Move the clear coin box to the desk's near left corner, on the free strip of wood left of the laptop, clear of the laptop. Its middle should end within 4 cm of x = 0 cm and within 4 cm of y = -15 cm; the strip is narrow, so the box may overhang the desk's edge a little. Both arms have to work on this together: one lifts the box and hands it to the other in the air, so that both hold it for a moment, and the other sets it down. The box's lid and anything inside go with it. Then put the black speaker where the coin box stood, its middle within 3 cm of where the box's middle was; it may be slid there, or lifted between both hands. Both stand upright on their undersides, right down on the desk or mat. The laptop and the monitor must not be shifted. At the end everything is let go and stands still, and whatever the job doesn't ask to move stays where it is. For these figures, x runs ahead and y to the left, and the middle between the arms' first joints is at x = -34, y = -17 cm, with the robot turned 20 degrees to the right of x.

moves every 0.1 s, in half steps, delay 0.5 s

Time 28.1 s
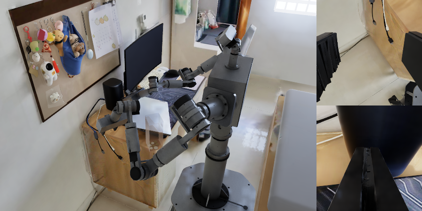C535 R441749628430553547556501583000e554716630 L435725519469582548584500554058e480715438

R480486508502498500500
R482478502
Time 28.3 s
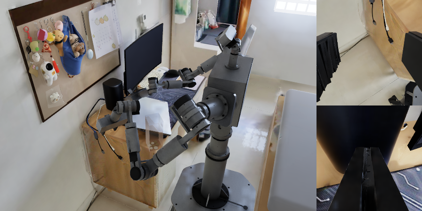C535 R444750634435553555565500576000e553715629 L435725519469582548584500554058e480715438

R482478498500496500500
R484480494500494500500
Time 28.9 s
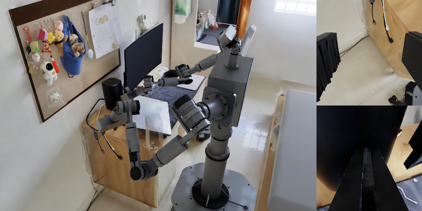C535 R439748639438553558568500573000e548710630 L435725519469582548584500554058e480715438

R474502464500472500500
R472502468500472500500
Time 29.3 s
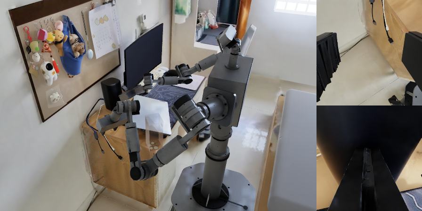C535 R435746633431553549558500581000e548710632 L435725519469582548584500554058e480715438

R470504478500478500500
R480510478500486500500
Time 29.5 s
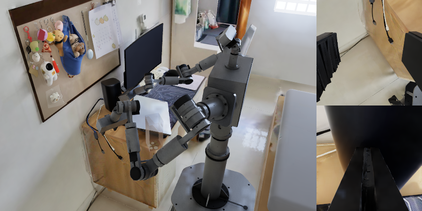C535 R432746629426553541549501587000e549712633 L435725519469582548584500554058e480715438

R490510474500490500500
R496508470500494500500
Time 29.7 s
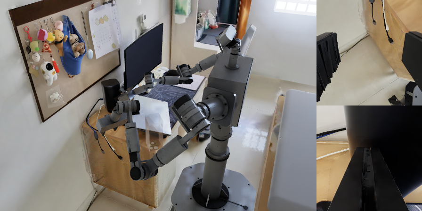C535 R429746625422553533539501592000e550712635 L435725519469582548584500554058e480715438

R502504470
R506500468
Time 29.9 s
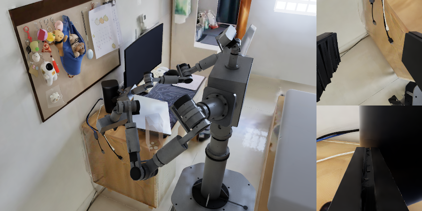C535 R425746622419553525530501596000e549712637 L435725519469582548584500554058e480715438

R504500482
R500500494
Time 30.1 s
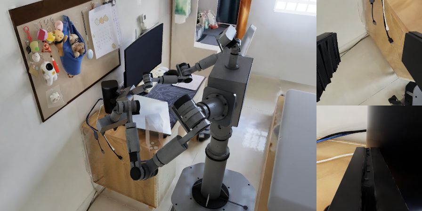C535 R424747621418553521526501597000e549711637 L435725519469582548584500554058e480715438

hold
hold
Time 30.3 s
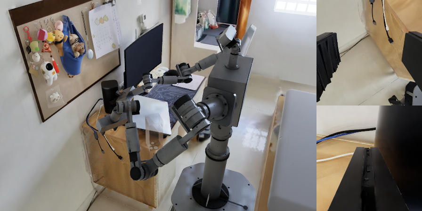C535 R423748618417553520524500597000e549711636 L435725519469582548584500554058e480715438

hold
hold
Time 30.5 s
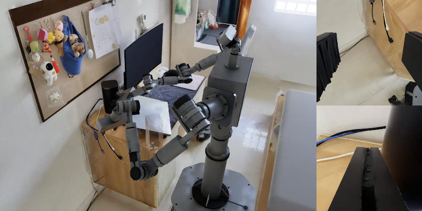C535 R424748615417553520524500597000e548711635 L435725519469582548584500554058e480715438

R512500506500504500500
R524502510500510500500
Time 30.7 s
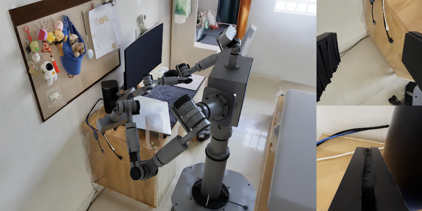C535 R424748614417553520523500597000e548711634 L435725519469582548584500554058e480715438

R546504518500520500500
R566504528500528500500
R568504542500530500500
R564506554500532500500
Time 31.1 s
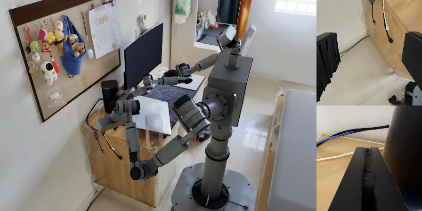C535 R424748615417553520524500597000e549711634 L435725519469582548584500554058e480715438

R542506562500532500500
R522504564500530500500
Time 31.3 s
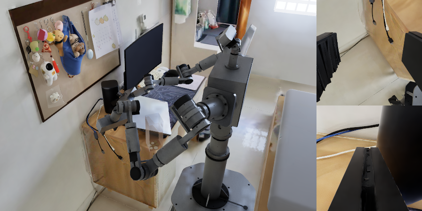C535 R427748617419553525530500595000e550713634 L435725519469582548584500554058e480715438

R500500550500518500500
R484500536500508500500
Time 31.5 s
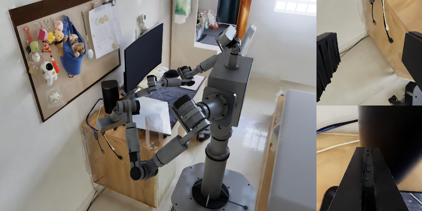C535 R435748620422553534540500592000e553715633 L435725519469582548584500554058e480715438

R476498526
R474498522
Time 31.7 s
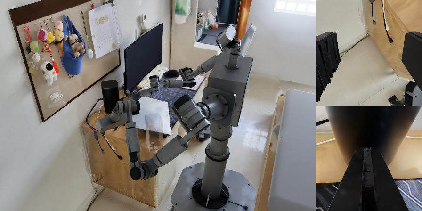C535 R440748625426553541549500587000e555717633 L435725519469582548584500554058e480715438

R478488508
R484480498
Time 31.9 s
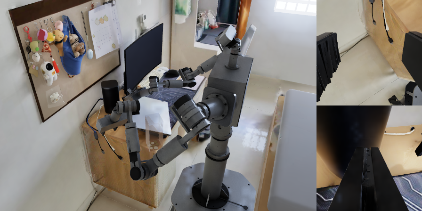C535 R442749633431553550559500581000e554716632 L435725519469582548584500554058e480715438

R486476492500496500500
R486476490e488490506
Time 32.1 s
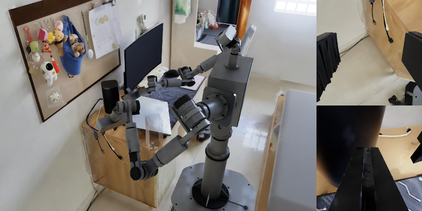C535 R440750636432553552561500579000e553715633 L435725519469582548584500554058e480715438

R488488476500490500500
R490494464500482500500
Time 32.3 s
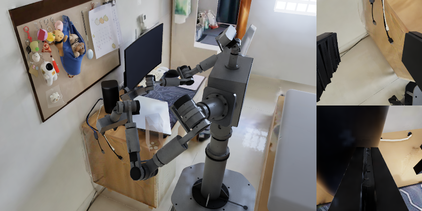C535 R438749638433553552561500579000e551713633 L435725519469582548584500554058e480715438

R488500454500478500500
R486504450500476500500
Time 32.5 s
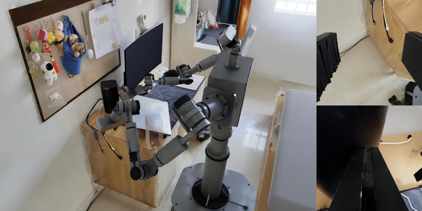C535 R436747638433553552561500579000e549711633 L435725519469582548584500554058e480715438

R484504450500476500500
R482504450500476500500
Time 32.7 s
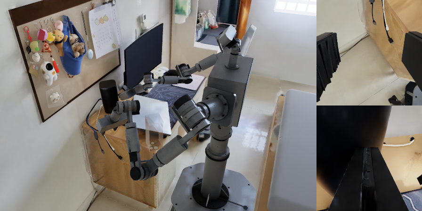C535 R435745636432553550559500581000e548711633 L435725519469582548584500554058e480715438

R476502452500476500500
R472502454500478500500
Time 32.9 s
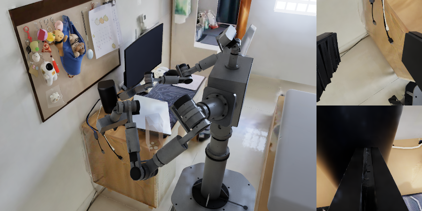C535 R434744633429553546555501584000e549711634 L435725519469582548584500554058e480715438

R478506460500482500500
R486508466500486500500
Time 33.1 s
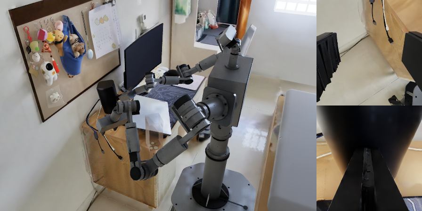C535 R432745626424553538545501589000e550712634 L435725519469582548584500554058e480715438

R496510468500492500500
R504510470502496500500
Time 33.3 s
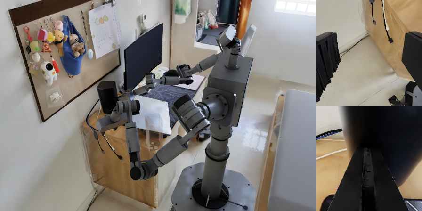C535 R431745622422553532539501592000e550712634 L435725519469582548584500554058e480715438

R510506470
R514500472
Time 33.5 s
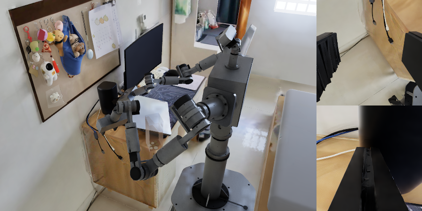C535 R427746616419553524529501596000e549712634 L435725519469582548584500554058e480715438

R508500484
R502500494
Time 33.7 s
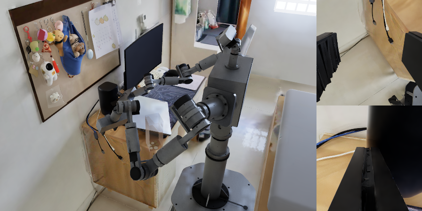C535 R426746613418553521525501597000e549711634 L435725519469582548584500554058e480715438

hold
hold
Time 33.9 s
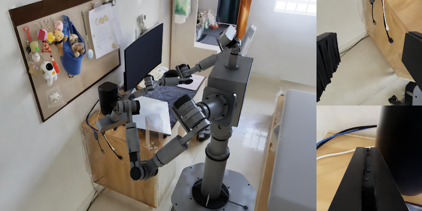C535 R427747610418553520524500597000e549711632 L435725519469582548584500554058e480715438

hold
R508502510500504500500
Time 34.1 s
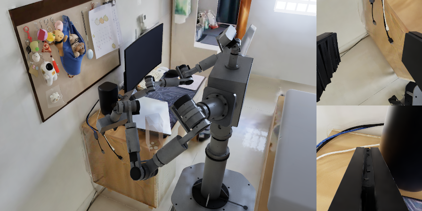C535 R428747607417553520524500597000e550711631 L435725519469582548584500554058e480715438

R518504518500508500500
R536508534500520500500
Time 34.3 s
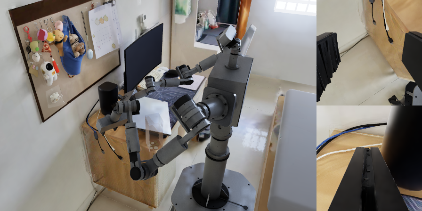C535 R428747606417553520523500597000e550712631 L435725519469582548584500554058e480715438

R550510550500530500500
R544510556500532500500
R534510560500532500500
R512508552500524500500
